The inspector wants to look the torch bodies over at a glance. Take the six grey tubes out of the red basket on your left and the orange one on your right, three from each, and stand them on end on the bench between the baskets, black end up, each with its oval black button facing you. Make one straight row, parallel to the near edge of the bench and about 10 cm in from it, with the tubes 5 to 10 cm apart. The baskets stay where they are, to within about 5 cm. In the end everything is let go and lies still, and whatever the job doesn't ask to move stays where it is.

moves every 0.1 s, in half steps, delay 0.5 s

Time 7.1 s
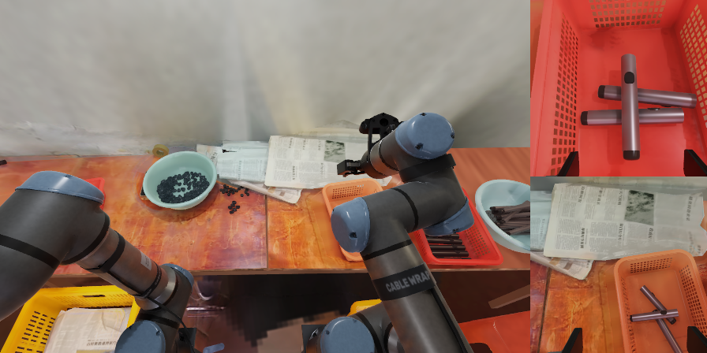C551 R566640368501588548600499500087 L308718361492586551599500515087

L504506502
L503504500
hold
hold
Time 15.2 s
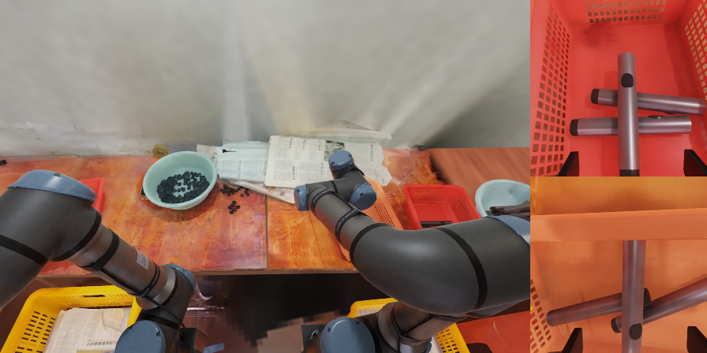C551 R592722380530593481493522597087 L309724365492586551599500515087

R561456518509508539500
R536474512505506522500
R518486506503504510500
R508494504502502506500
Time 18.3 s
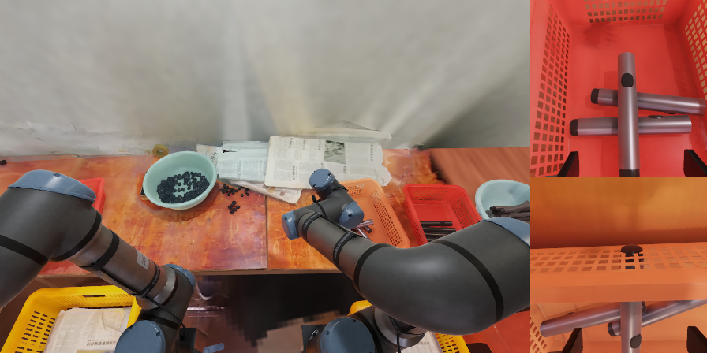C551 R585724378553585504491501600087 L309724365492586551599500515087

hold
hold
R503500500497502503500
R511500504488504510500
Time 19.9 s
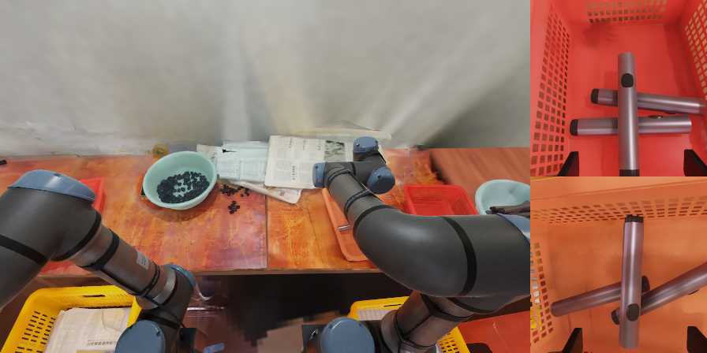C551 R598718382509596474491527596087 L309724365492586551599500515087

R518488506503502510500
R507496505
hold
hold
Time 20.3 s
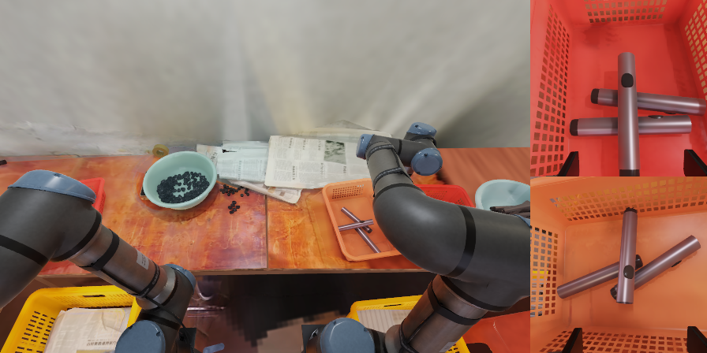C551 R609710386480595474488524596087 L309724365492586551599500515087

hold
hold
hold
R493506498499500496500
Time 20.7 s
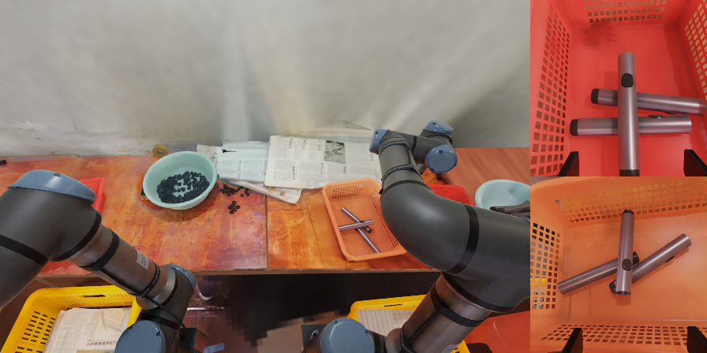C551 R612707387474594476488521597087 L309724365492586551599500515087

R474520493496498485500
R446538484492494468500
R422556473491490448500
R403570466496486428500
R393576460505486414500
R394574458517486404500
R403562460533486401500
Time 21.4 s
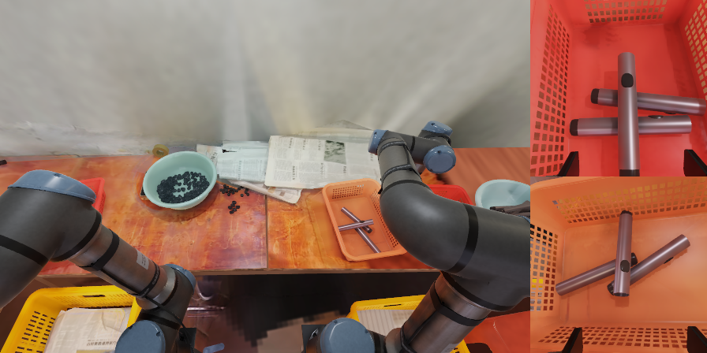C551 R611708387475594476488522597087 L309724365492586551599500515087

R414548464547486408500
R429532473554486420500
R445518480554486436500
R460508486545488454500
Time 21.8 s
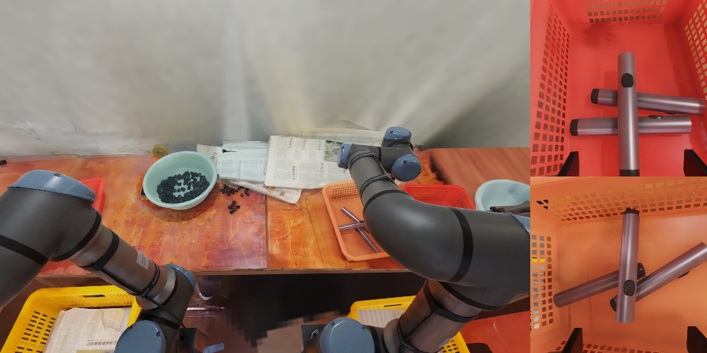C551 R598718383507596473491527596087 L309724365492586551599500515087

R477502490531492472500
R488500494520496484500
R496500498511498491500
R499498498506498495500
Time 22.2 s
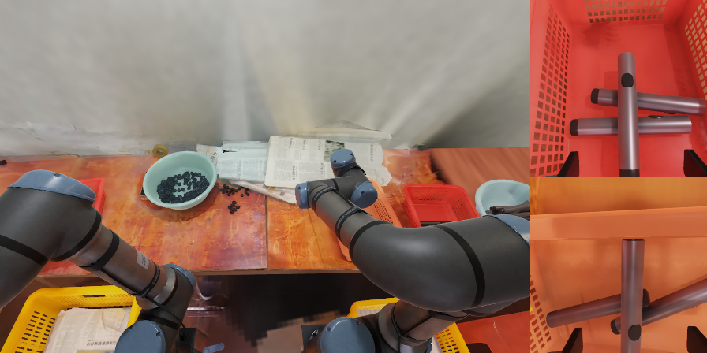C551 R588724379543590491493513599087 L309724365492586551599500515087

hold
hold
hold
hold
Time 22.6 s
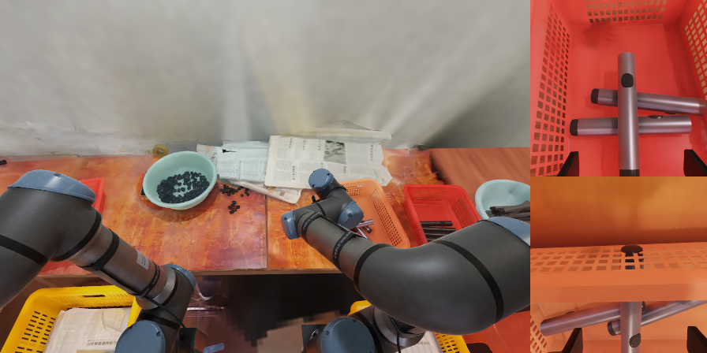C551 R585724378553584504491501600087 L309724365492586551599500515087

hold
hold
hold
hold
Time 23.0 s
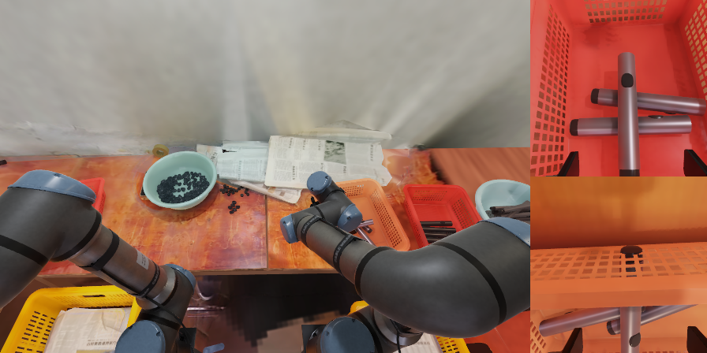C551 R585724377554584505490500600087 L309724365492586551599500515087

R503502500495502504500
R510500502486504511500
R521498506472508523500
R533492512460510540500
R551482518451512557500
R567470526450514574500
R583454533455514588500
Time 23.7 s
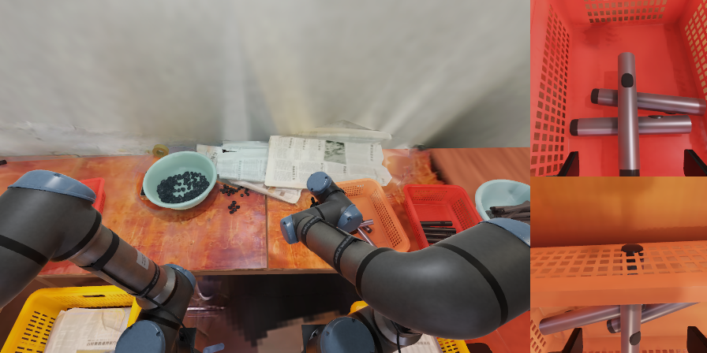C551 R585724377554584505490501600087 L309724365492586551599500515087

R598436539466514597500
R609424543481514600500
R615418541494514595500
R609420536506514580500
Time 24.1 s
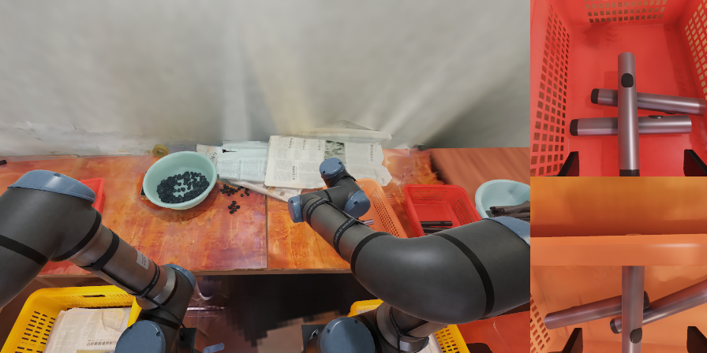C551 R590723379539591487493517598087 L309724365492586551599500515087

R589436528509512559500
R561456518509508539500
R537474511506506523500
R518486506503504513500
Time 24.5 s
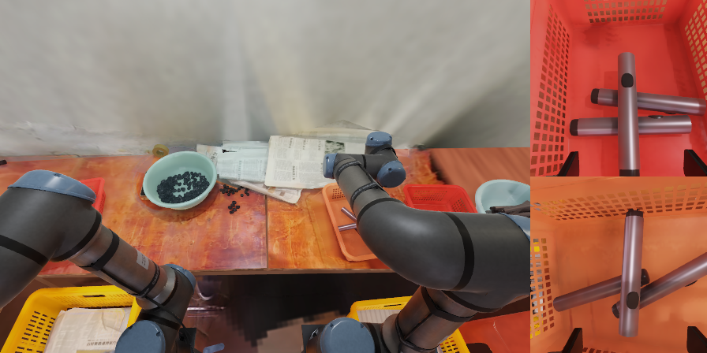C551 R599717383505596473490528596087 L309724365492586551599500515087

R508494504502502506500
R503498503
hold
hold
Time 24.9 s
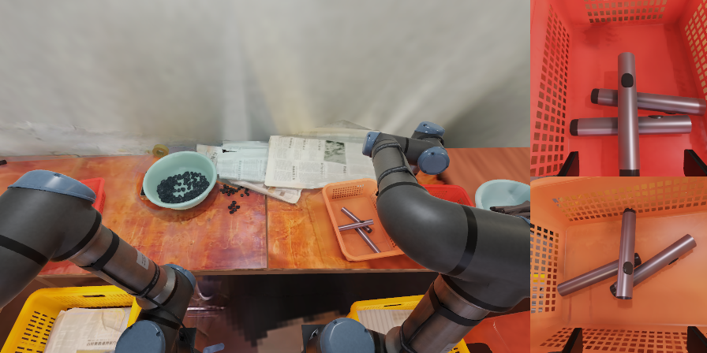C551 R611709386477594475488522597087 L309724365492586551599500515087

hold
hold
hold
hold
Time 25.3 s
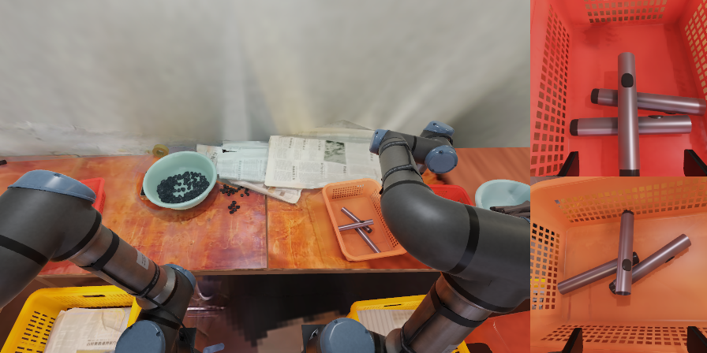C551 R612707387473594477488521597087 L309724365492586551599500515087

R493506498497498497500
R474518493495496484500
R447538486492494468500
R423558475491490448500
R403570466496488428500
R393576460505486414500
R394574458518486405500
R400564460533486404500
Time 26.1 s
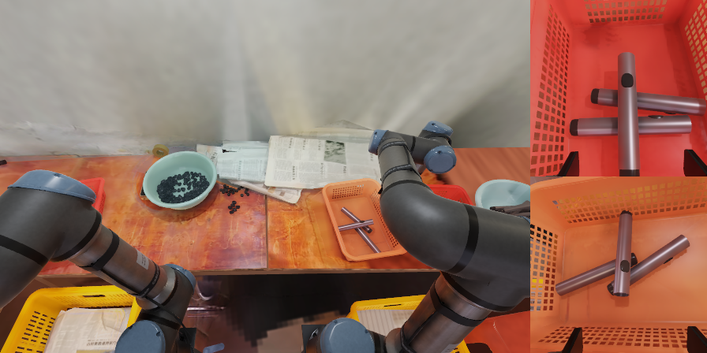C551 R611708387475594476488522597087 L309724365492586551599500515087

R414548464545486409500
R429534470554486420500
R446520477554488436500
R462510485545490454500
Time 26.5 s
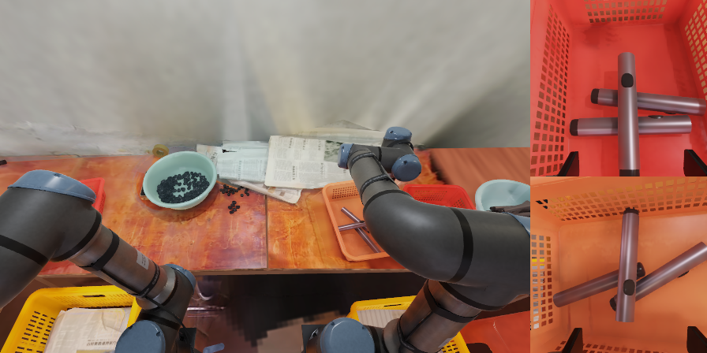C551 R600716383502596473490527596087 L309724365492586551599500515087

R477502490531492472500
R488500494520496484500
R495498497511498491500
R499498498505498496500
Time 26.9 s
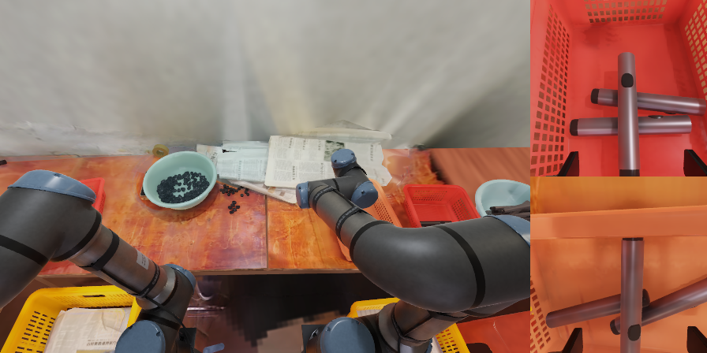C551 R588724379543590492493513599087 L309724365492586551599500515087

hold
hold
hold
hold
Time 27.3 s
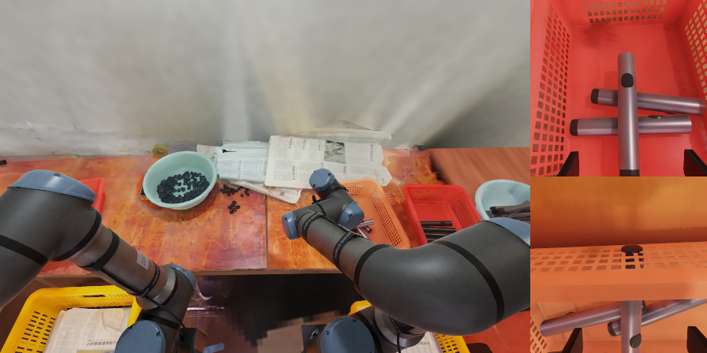C551 R585724378553585504491501600087 L309724365492586551599500515087

hold
hold
hold
R503500500497502503500
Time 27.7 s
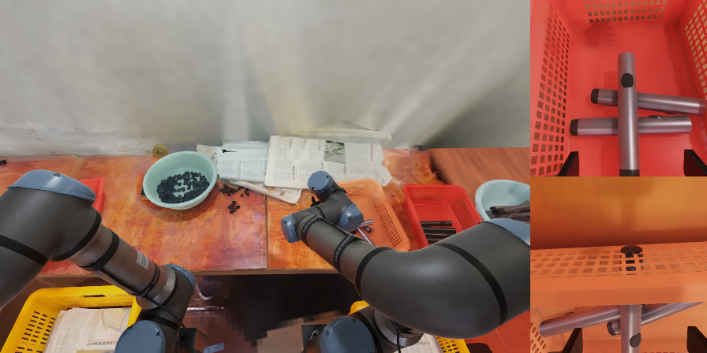C551 R585724377553584505490500600087 L309724365492586551599500515087

R510500502488504510500
R521498506474506521500
R533492512459510538500
R549482519451512557500
R565468527450514574500
R582452534455514588500
R598436539467514596500
R609424543481514598500
R615418541495514592500
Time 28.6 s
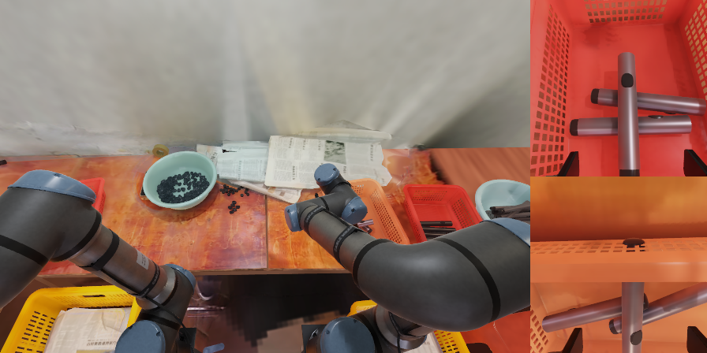C551 R587724378547588496492509599087 L309724365492586551599500515087

R609422536505514579500
R587436528509512559500
R561456518509508539500
R534474511506506523500
